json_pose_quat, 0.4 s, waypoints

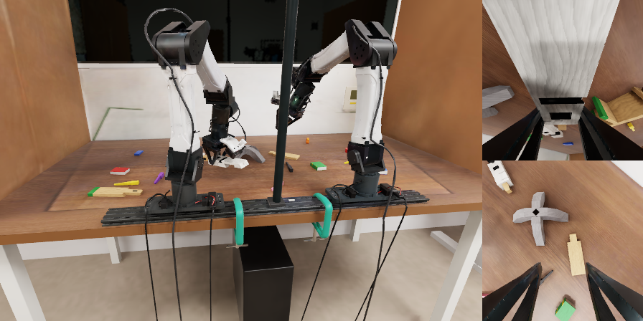R 385 -111 145, 35 36 -87, 72 -70 0, 63. L 257 161 59, 15 12 -98, -74 67 -3, 44. Camera -597 174 378, 93 -11 -36, -12 -99 0
{"right": {"position": [0.385, -0.111, 0.145], "rotation": [0.101, -0.890, -0.375, -0.239], "gripper": 0.063}, "left": {"position": [0.257, 0.161, 0.059], "rotation": [0.092, -0.407, 0.908, 0.024], "gripper": 0.044}}

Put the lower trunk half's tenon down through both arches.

{"right": {"position": [0.384, -0.111, 0.145], "rotation": [0.101, -0.890, -0.376, -0.238], "gripper": 0.062}, "left": {"position": [0.310, 0.140, 0.094], "rotation": [-0.072, -0.482, 0.862, -0.139], "gripper": 0.032}}
